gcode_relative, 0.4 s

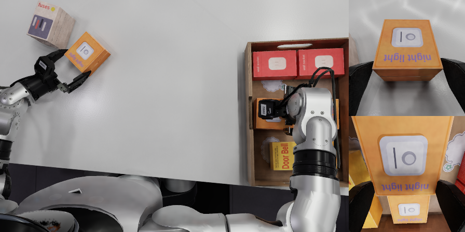R 199 -358 47, -1 0 -100, 100 -6 -1, 63. L 330 139 39, 62 -62 -48, -70 -72 3, 76. Camera 147 -198 740, 7 13 -99, 1 -99 -13

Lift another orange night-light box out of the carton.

T1 G91 G1 X-0.8 Y-1.3 Z12.0 A0.0 B0.0 C-0.5 S49.9
T2 G91 G1 X0.1 Y0.6 Z10.9 A0.2 B-0.2 C-0.1 S77.8
